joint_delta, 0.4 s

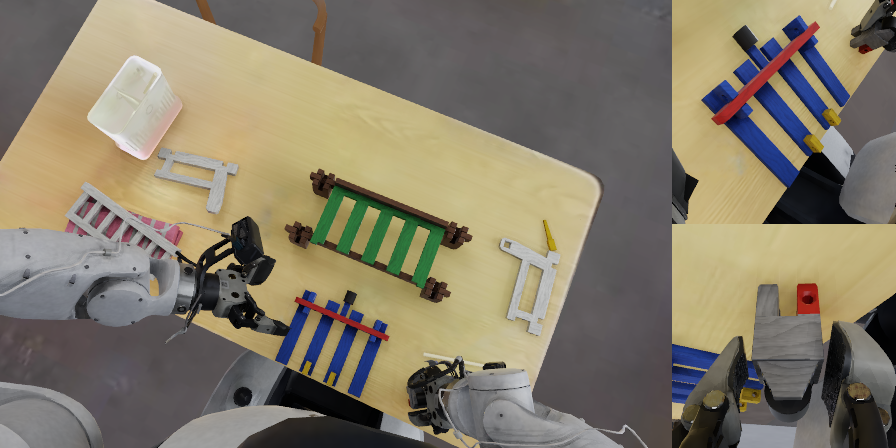R joints -25 -31 -14 -126 122 38 -49, 170 -134 37, -13 23 -96, -87 -49 0, 46. L joints -17 -13 70 -125 10 -14 14, 227 149 139, 30 -81 -50, -61 -56 56, 119. Camera 204 42 920, 22 9 -97, 39 -92 0

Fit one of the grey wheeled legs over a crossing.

R500500500500498500501454 L500500500500500500500501
